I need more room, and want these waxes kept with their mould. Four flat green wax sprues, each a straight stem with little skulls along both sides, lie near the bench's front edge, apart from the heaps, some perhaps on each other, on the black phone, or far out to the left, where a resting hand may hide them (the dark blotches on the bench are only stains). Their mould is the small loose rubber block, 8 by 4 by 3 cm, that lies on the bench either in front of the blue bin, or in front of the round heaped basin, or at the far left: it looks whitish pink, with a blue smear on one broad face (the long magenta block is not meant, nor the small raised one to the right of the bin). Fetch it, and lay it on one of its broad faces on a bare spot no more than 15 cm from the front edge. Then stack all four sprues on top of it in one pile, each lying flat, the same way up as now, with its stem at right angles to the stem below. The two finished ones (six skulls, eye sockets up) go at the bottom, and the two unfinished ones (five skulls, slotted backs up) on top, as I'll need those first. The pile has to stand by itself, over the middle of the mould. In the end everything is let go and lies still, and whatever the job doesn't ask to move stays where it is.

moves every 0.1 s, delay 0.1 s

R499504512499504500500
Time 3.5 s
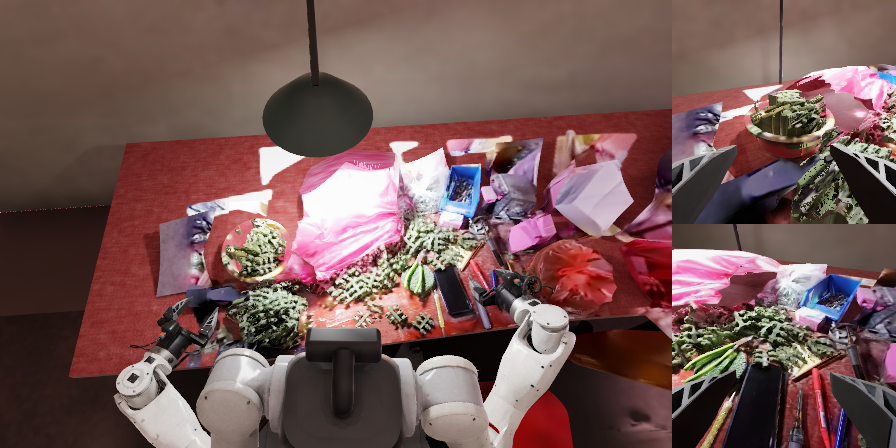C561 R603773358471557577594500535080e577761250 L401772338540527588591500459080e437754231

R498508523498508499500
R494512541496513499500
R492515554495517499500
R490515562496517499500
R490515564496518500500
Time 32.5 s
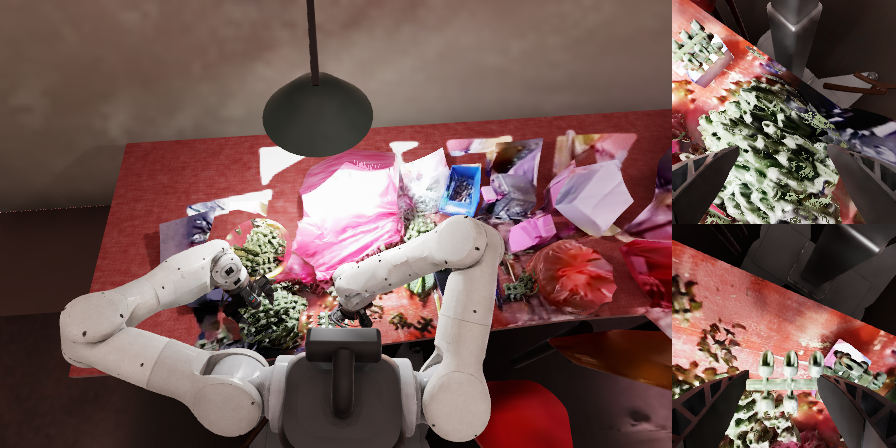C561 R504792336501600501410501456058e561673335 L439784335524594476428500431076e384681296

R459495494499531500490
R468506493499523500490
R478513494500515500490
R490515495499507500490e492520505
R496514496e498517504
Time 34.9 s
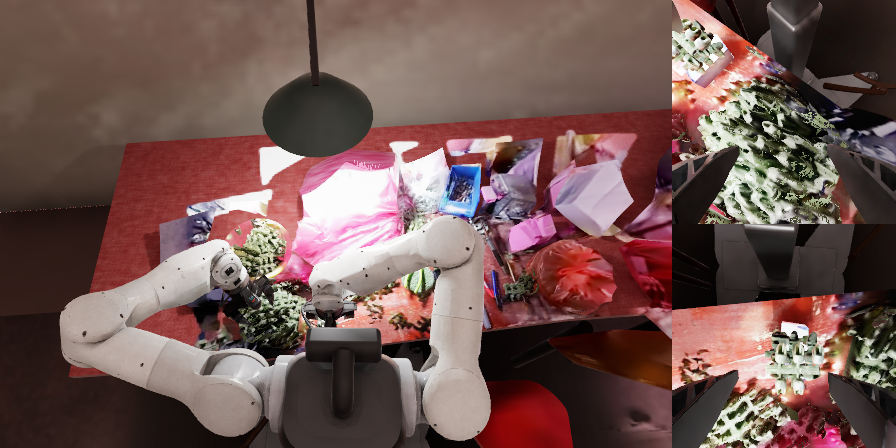C561 R492786333501600499400501497076e556677336 L439784335524594476428500431076e384681296

R508489503e515499497
R502496502
hold
hold
hold
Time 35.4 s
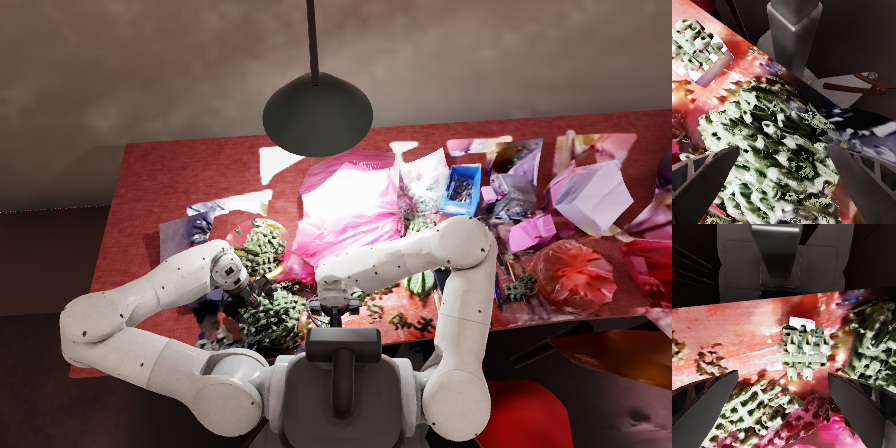C561 R495782334500600500400500498076e561675335 L439784335524594476428500431076e384681296

hold
hold
hold
hold
hold
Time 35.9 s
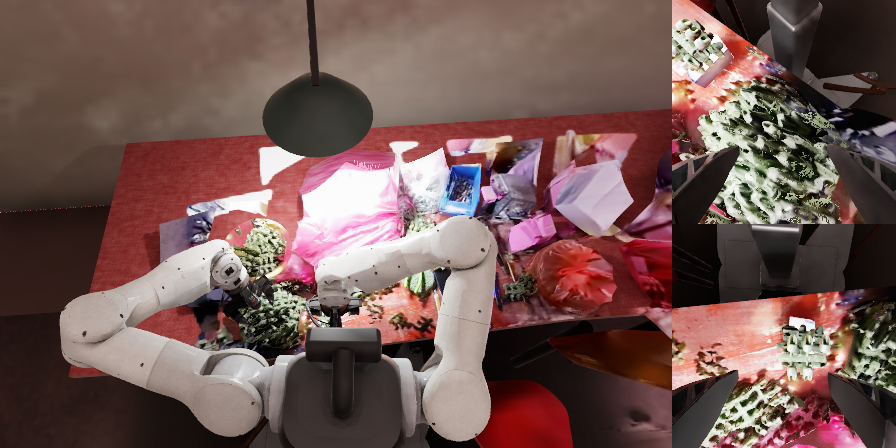C561 R495782334500600500400500498076e561675335 L439784335524594476428500431076e384681296

hold
hold
hold
hold
hold
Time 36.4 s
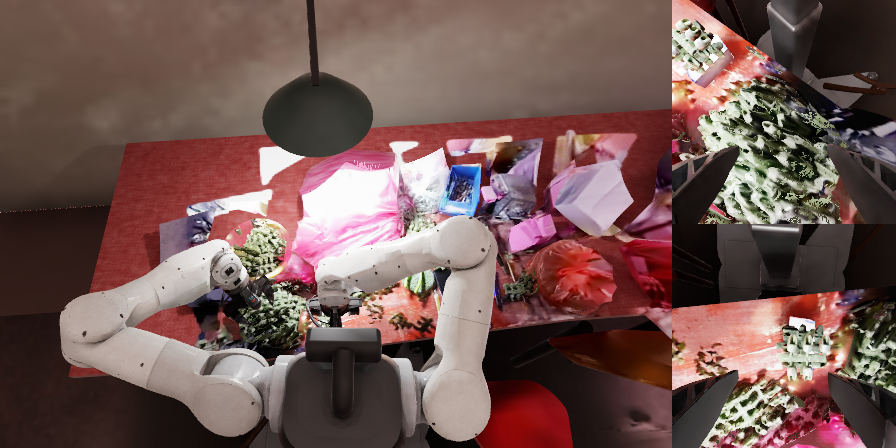C561 R495782334500600500400500498076e561675335 L439784335524594476428500431076e384681296

done
